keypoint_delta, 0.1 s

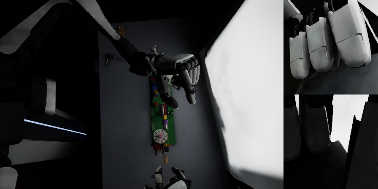R 105 727 -97, -1 51 86, -100 0 -2, 33, tips 33 102 70, 35 42 75, 22 72 5, 35 72 -11, 51 70 -24. L 115 441 112, -14 -15 -98, 56 -83 4, 40, tips 36 -104 74, 37 -38 75, 19 -71 12, 34 -70 -2, 41 -78 -26. Camera 866, 0 96 29, 100 0 0

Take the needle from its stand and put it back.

R500500500507500500494500500t500499500i500500500 L502508506483571486498567516t500499500i500501500
